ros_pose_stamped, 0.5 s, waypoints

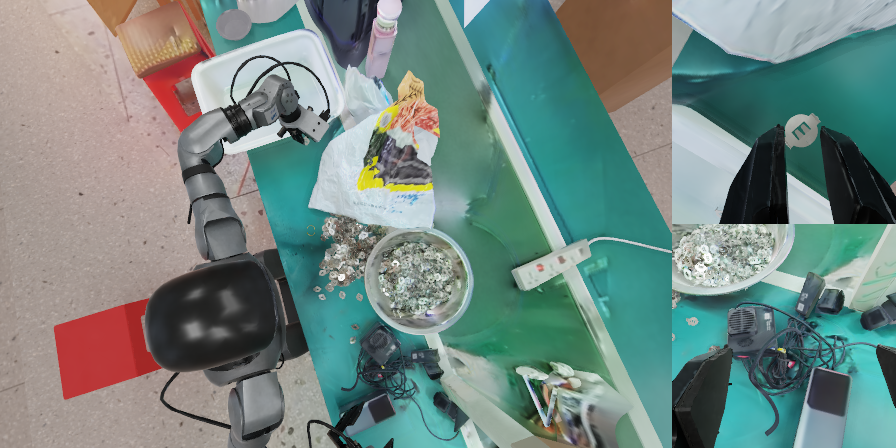R 166 -277 212, 74 32 -59, 40 -92 -1, 80. L 199 376 126, 18 -19 -97, -76 -65 -2, 18. Camera 173 9 875, 5 17 -98, 96 -29 0
right_pose: {position: {x: 0.1656, y: -0.2769, z: 0.2125}, orientation: {x: -0.874, y: -0.179, z: -0.442, w: 0.094}}
right_gripper: {position: 0.0798}
left_pose: {position: {x: 0.1985, y: 0.3761, z: 0.1260}, orientation: {x: 0.900, y: -0.415, z: 0.121, w: 0.047}}
left_gripper: {position: 0.0180}

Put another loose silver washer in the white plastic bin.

right_pose: {position: {x: 0.1656, y: -0.2769, z: 0.2126}, orientation: {x: -0.874, y: -0.179, z: -0.442, w: 0.094}}
left_pose: {position: {x: 0.1864, y: 0.5173, z: 0.1052}, orientation: {x: 0.942, y: -0.233, z: 0.172, w: -0.168}}
left_gripper: {position: 0.0000}
